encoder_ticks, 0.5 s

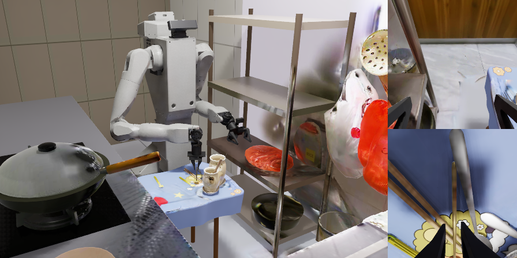R joints -11 -27 54 106 66 6 91, 349 -17 42, 0 -1 -100, 48 88 -1, 16. L joints -32 5 2 -125 4 26 0, 435 245 187, 92 -1 -40, -1 -100 -1, 89. Camera 1936 -859 938, -83 43 -34, 46 89 0
1919,1744,2661,3254,2799,2116,3079,16,1684,2100,2070,625,2097,2348,2050,89

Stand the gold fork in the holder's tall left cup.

1917,1744,2682,3223,2810,2115,3042,17,1682,2100,2069,627,2097,2344,2050,89
